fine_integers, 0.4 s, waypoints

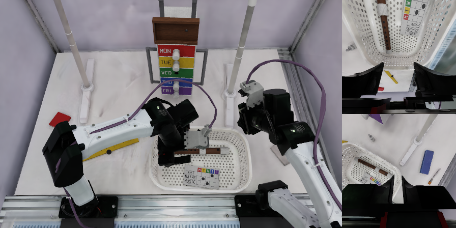R 243 -228 189, 67 33 -66, 45 -89 1, 20. L 161 20 126, -1 -25 -97, -100 0 2, 89. Camera -175 0 944, 51 2 -86, 0 -100 -2
24287,-22848,18904,-26364,-6323,-11898,2035,16114,2031,12610,20789,-20768,2525,8940

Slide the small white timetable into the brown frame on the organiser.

22030,-21946,16044,-29202,-2216,-9524,2028,15701,184,13631,17794,-19185,5711,8940
